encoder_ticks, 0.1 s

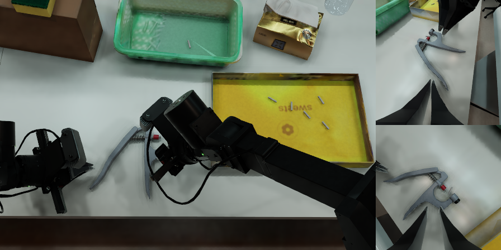R joints 45 108 67 -23 -8 2, 285 29 41, 21 44 -88, 74 -66 -15, 23. L joints 3 81 30 -17 47 65, 255 188 34, 26 -72 -64, -94 -33 -1, 0. Camera 3 3 850, 39 -2 -92, 0 -100 2
2565,3276,2815,1782,1959,2068,23,2081,2973,2392,1850,2585,2791,0

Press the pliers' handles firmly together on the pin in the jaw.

2536,3219,2655,2011,1811,1864,30,2081,2973,2392,1850,2585,2791,0
